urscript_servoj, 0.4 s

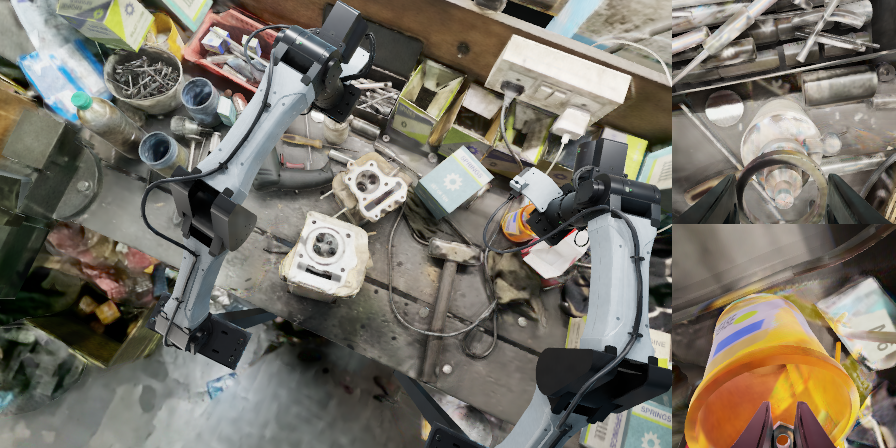R joints 10 141 135 -79 3 -57, 487 -230 83, 9 -4 -100, 92 -39 10, 13. L joints -9 139 142 -78 0 0, 517 231 140, 26 -4 -96, -15 -99 0, 42. Camera 184 74 844, 17 8 -98, 42 -91 0
servoj([0.1826, 2.4561, 2.3489, -1.3826, 0.0499, -0.9909]) # right
rq_move(222) # right
servoj([-0.1535, 2.4188, 2.4827, -1.3642, 0.0009, -0.0004]) # left
rq_move(147) # left

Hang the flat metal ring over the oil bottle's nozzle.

servoj([0.1808, 2.4546, 2.2842, -1.3218, 0.0477, -0.9925]) # right
rq_move(254) # right
servoj([-0.1546, 2.4213, 2.4660, -1.3545, 0.0000, -0.0032]) # left
rq_move(176) # left
